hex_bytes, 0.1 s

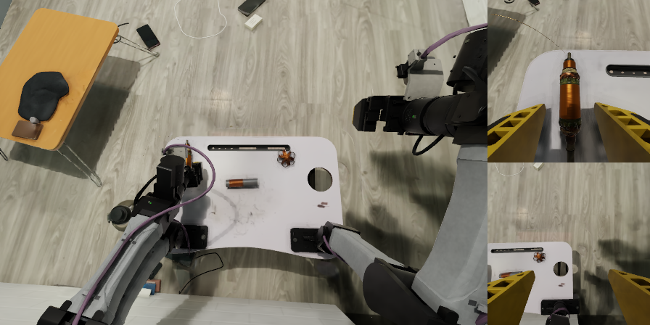R 289 415 210, 3 88 47, 100 -2 -2, 94. L -204 687 173, -4 76 65, 100 0 6, 66. Camera 717, -2 97 26, 100 2 0

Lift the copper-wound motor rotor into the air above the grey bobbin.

8008008008008008000007E37FA8148008008004D4
